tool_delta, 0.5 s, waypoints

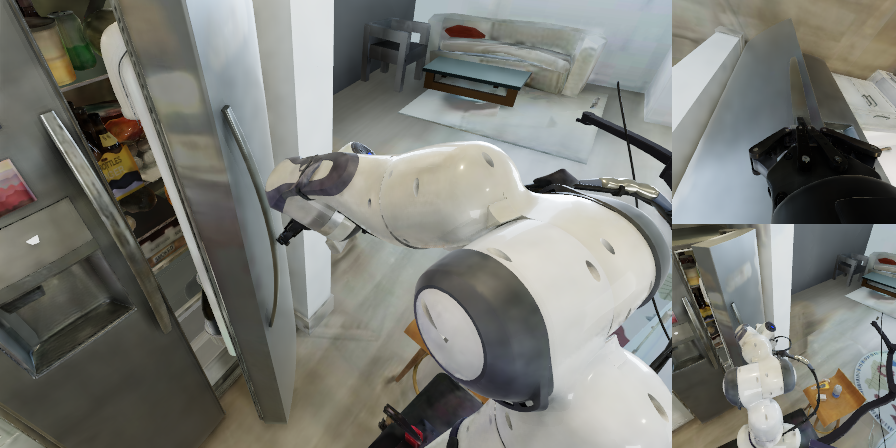R -129 613 647, -53 82 22, -39 -1 -92, 0. Camera 1756, 0 66 75, 100 0 0

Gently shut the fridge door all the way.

R435552544506502507500
